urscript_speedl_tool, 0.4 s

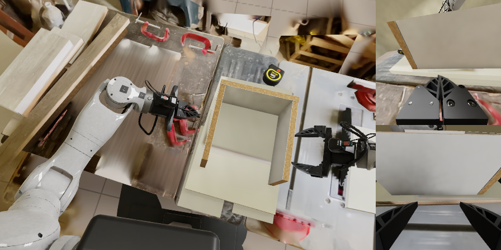R 345 751 183, -80 55 23, 27 0 96, 89. L 29 754 303, 90 43 -9, -15 11 -98, 0. Camera 801, 0 94 34, 100 0 0

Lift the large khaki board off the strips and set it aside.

speedl(in_tool([-0.004, 0.002, 0.006, 0.01, 0.00, -0.02]), a=5) # right
rq_move(1) # right
speedl(in_tool([0.000, -0.003, 0.013, -0.03, -0.01, 0.01]), a=5) # left
rq_move(255) # left
